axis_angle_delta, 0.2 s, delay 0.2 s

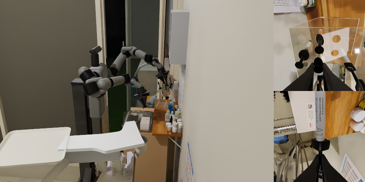R 385 -244 149, 28 -23 -93, 96 -2 29, 4. L 526 110 205, 34 -5 -94, -92 16 -34, 14. Camera 487 -1752 810, -10 93 -34, 99 10 0

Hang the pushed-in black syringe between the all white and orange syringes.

right position: 0.0 0.0 0.0; rotation: -0.12 0.96 0.24 0.1; gripper: 0.0
left position: 0.5 -0.2 -1.4; rotation: 0.13 0.98 -0.18 0.5; gripper: 0.8
